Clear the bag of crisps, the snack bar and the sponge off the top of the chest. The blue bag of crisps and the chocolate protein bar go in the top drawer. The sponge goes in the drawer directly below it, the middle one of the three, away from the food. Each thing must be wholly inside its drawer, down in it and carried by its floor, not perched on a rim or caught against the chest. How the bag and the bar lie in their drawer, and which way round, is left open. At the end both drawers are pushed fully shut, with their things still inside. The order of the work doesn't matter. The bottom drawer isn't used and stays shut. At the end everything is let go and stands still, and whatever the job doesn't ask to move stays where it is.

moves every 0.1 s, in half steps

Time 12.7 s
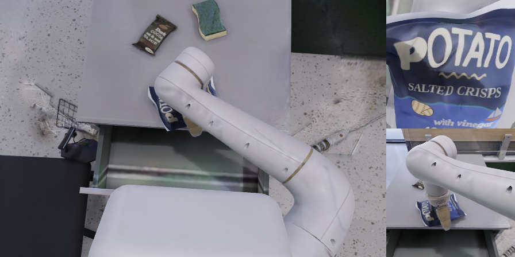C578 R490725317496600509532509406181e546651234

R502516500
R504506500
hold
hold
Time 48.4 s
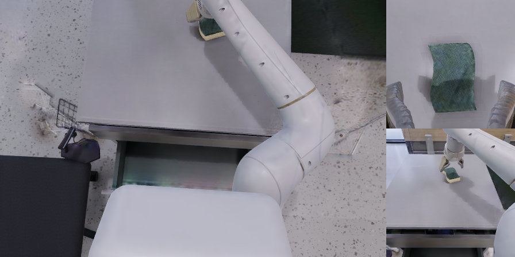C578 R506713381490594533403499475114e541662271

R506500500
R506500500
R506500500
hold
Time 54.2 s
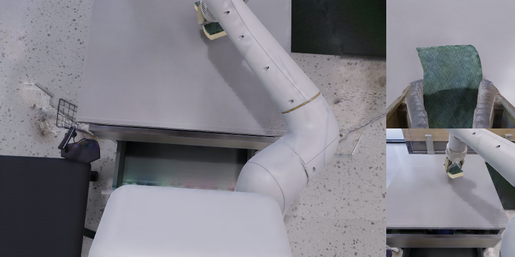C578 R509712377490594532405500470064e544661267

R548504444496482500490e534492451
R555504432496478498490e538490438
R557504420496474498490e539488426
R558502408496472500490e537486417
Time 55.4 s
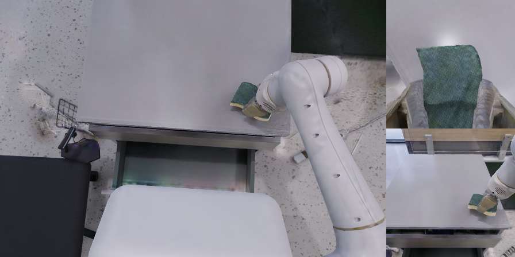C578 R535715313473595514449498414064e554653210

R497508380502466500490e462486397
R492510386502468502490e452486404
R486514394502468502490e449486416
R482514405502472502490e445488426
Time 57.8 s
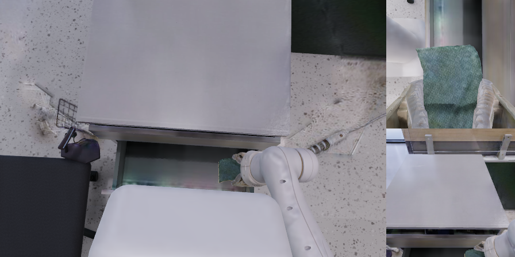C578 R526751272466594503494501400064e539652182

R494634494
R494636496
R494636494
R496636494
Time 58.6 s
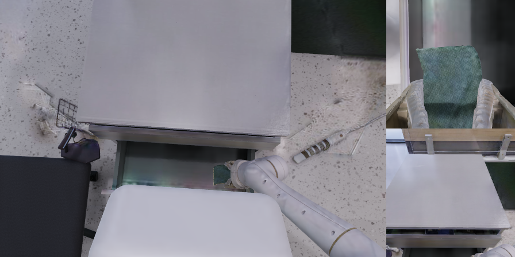C578 R526806272466594504493501400063e571669212

R494638490
R494638490
R494638490
R492638488
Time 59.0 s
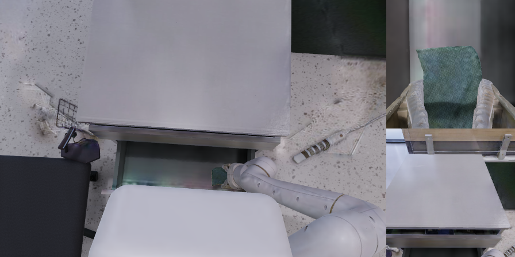C578 R526833273466594504494502400063e583685234

R492616488
R492592490
R496556494
R498532494
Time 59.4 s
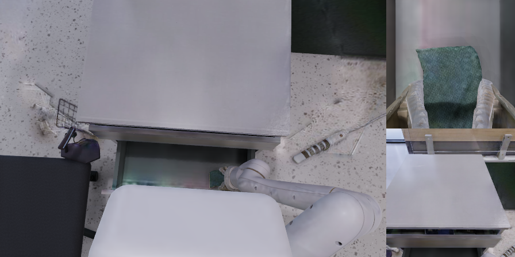C578 R524848271465594502495500400063e591702243

R502512498
R502506498
R504502498
hold
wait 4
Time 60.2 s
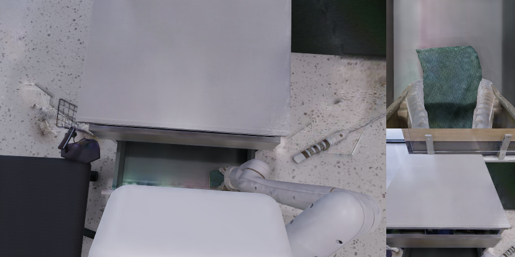C578 R524849271465594502494500400063e591703243

R502502498500500500525
R502502500500500500525
R502500500500500500520
hold
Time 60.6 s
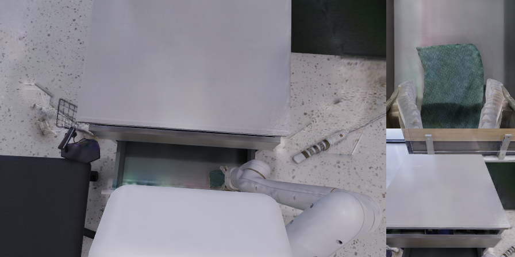C578 R525850271465594502494500400086e591702243

hold
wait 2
R498460502
R498420502
R502386506
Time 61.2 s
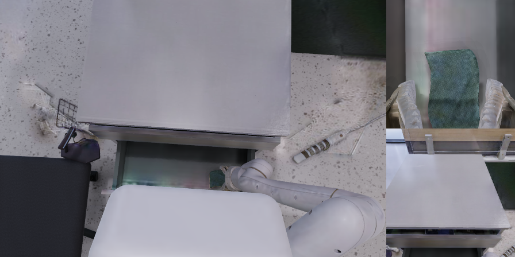C578 R524840270464593501494499400086e587693238

R504370506
R512370490
R517378469504500498500
R527428423506500502500
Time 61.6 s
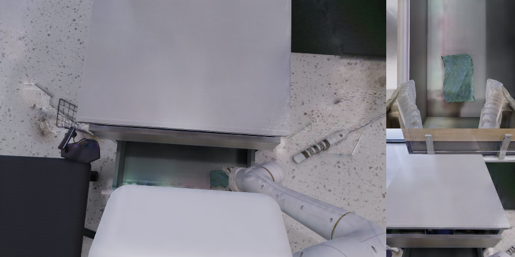C578 R526816265463593502495501400086e575673216

R534472391508500504500
R537498366504502504500
R535498371506504506500
R531510377506504506500
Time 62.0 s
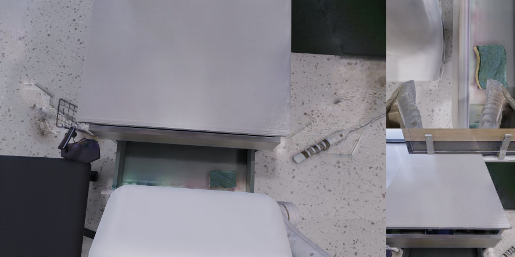C578 R533814241460591507496506400086e569669189

R531520381504504506500
R517554423
R505586464
R492586512504498504500
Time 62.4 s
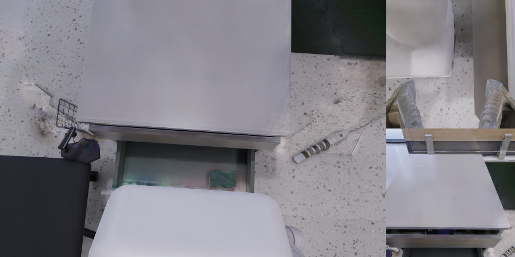C578 R537824228459591510494508401086e572674180

R491574532508498504500
R495542570516500501500
R496516592520500501500
R499502618528500501500
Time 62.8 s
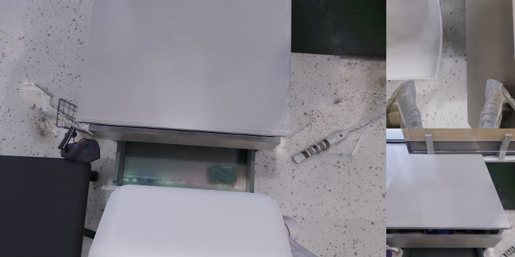C578 R537834241459589519495519402086e584686189

R499498628530498501500
R499498622528500501500
R498500614526500501500
R498500614526500501500
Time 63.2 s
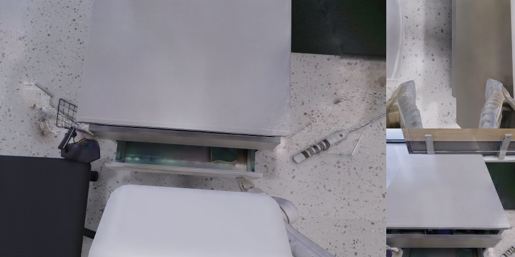C578 R539835264460585535496537407086e590697191

R496498614526500501500
R496498596522500501500
R495498576518502501500
R496500540510502502500
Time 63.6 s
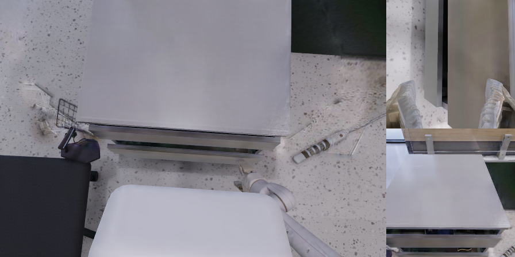C578 R539835281461579546496549413086e595709190

R495498516
R496498504
R496498504
R496498504
R498498504
R498498504
R498498502
R498498502
R498498504
R498498504
R498498504
R498498502
R498498502
R498498504
R498498504
R498498502
R498498502
R498498504
R498498504
R498498502
R498498502
R498498504
R498498504
R498498502
R498498508
R498498512
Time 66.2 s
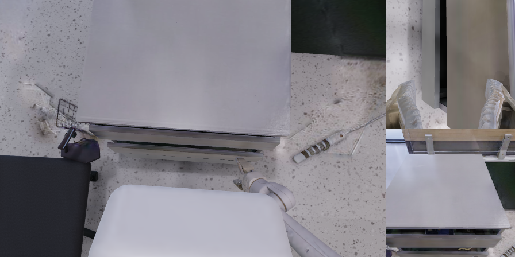C578 R539835282460579547495550413086e596710190

R499498514
R499498516
R499498516
R499498514
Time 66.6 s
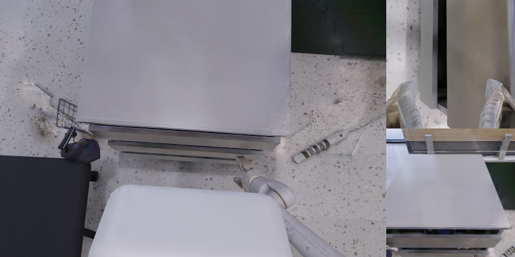C578 R539835284460579547495550413086e596711192

R499496514
R499496516
R499498516
R499496518
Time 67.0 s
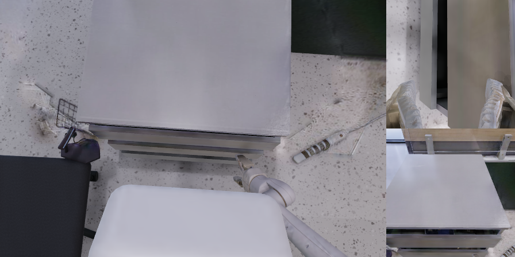C578 R539835285460579547496549413086e597712193

R499494522
R500500500500500500500
R500500500
hold
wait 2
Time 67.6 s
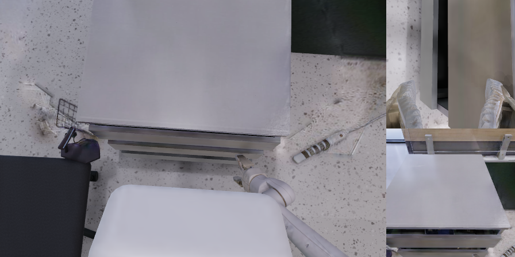C578 R539836285460579546496549413085e597712193

R501488480500500500540
R502476458500500500540
R509462434500500498540
R511460418498500498540
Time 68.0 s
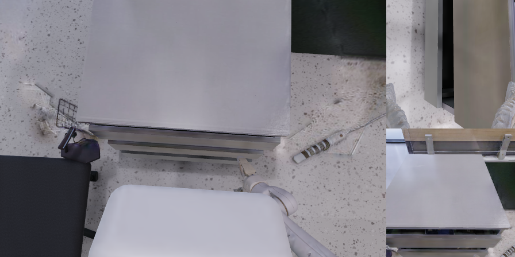C578 R538830276459578547495549413138e592703188

R513464425498500498540
R514472441498500496536
R509486468498500496520e476456497
R505496486500500498508
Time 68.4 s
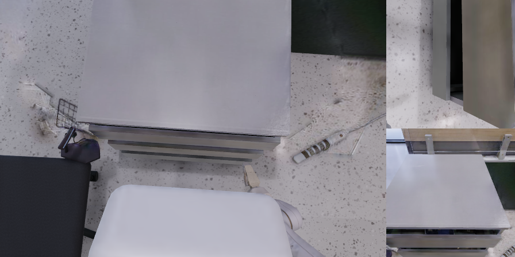C578 R540825267460579547496549413180e585689186

R500500494
R500502494
R500502496
R500502496
R500502496
R500502496
R500502496
hold
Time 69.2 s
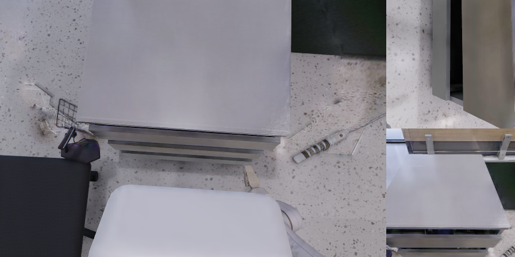C578 R540825266460579547496549413180e585689186

hold
hold
hold
hold
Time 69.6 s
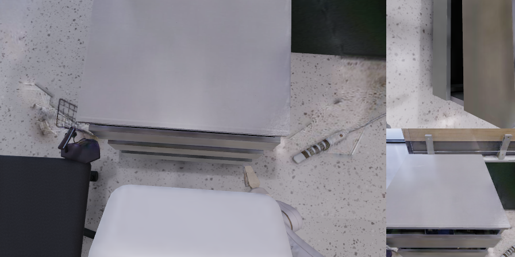C578 R540825266460579547496549413180e585689186

hold
hold
hold
hold
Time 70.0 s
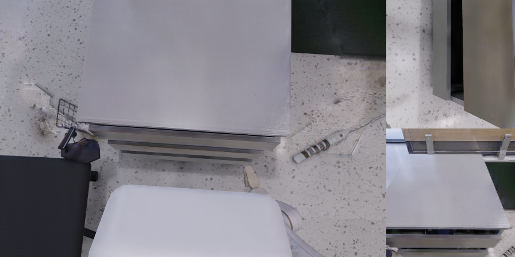C578 R540825266460579547496549413180e585689186

hold
hold
hold
hold
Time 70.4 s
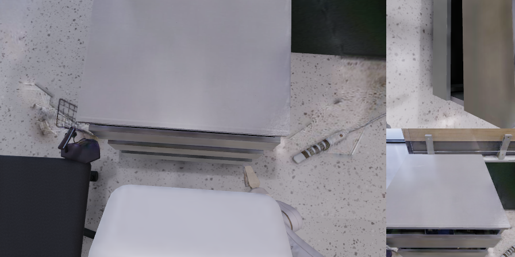C578 R540825266460579547496549413181e585689186

done
